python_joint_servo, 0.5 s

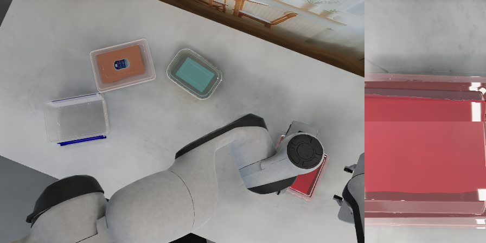R joints -46 29 18 -113 6 134 -80, 526 -486 115, 0 25 -97, 100 0 0, 77. L joints -27 46 -20 -87 6 140 -90, 527 -302 130, 0 -24 -97, 100 1 0, 77. Camera 438 -14 973, 8 4 -100, 40 -92 0
right.servo_j([-0.804, 0.515, 0.309, -1.976, 0.098, 2.342, -1.389])
right.gripper.move(0.077)
left.servo_j([-0.468, 0.802, -0.357, -1.524, 0.113, 2.450, -1.579])
left.gripper.move(0.077)

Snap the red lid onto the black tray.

right.servo_j([-0.796, 0.512, 0.314, -2.003, 0.100, 2.371, -1.377])
right.gripper.move(0.078)
left.servo_j([-0.469, 0.817, -0.357, -1.531, 0.115, 2.474, -1.568])
left.gripper.move(0.078)
